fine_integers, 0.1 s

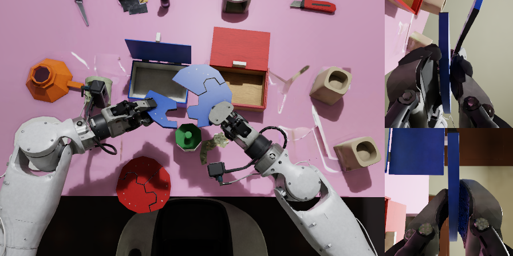R 403 -44 182, 65 76 0, 0 0 100, 7. L 411 102 172, 45 -86 -23, 40 -3 91, 7. Camera 229 3 925, 17 0 -98, 2 -100 0
40255,-4413,18205,6736,18120,18103,735,41119,10193,17155,16515,7320,984,704

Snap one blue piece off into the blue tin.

40245,-4394,18221,6744,18119,18098,0,39906,10641,16187,17853,8144,1633,0
